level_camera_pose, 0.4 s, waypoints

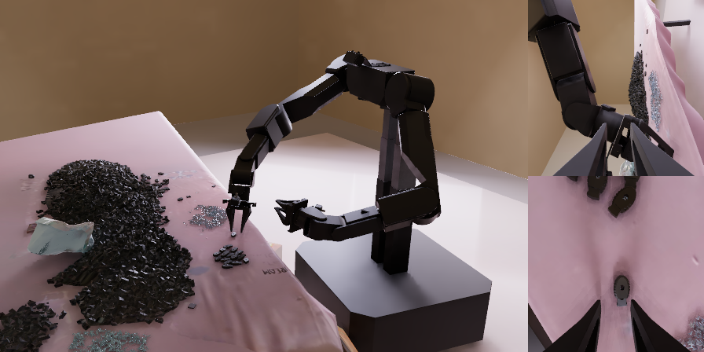R -87 773 1625, -11 93 -35, -99 -6 15, 29. L 47 702 1649, -70 -11 71, -11 99 5, 23. Camera 791, 0 34 94, 100 0 0
R478693656489593465401494515029 L512676662430489571489599505023

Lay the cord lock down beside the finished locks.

R478683661489592462401494515030 L512676662430489571489599505024
